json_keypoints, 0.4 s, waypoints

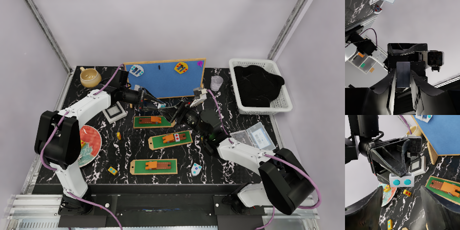R 319 -13 236, 70 71 2, 54 -51 -67, 56. L 341 15 231, -1 -94 -33, 63 -26 73, 20. Camera -124 -21 889, 54 -2 -84, 0 -100 2
{"right": {"points": [235.3, -99.0, 233.6, 298.9, 6.0, 261.3, 339.8, -32.9, 210.3]}, "left": {"points": [342.8, 128.2, 270.6, 353.8, 9.8, 245.5, 328.7, 20.1, 216.7]}}

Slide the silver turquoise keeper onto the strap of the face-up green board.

{"right": {"points": [245.1, -87.3, 234.4, 308.4, 18.0, 262.2, 349.6, -21.0, 211.0]}, "left": {"points": [342.9, 128.2, 270.7, 350.2, 11.3, 241.2, 332.4, 18.6, 221.0]}}
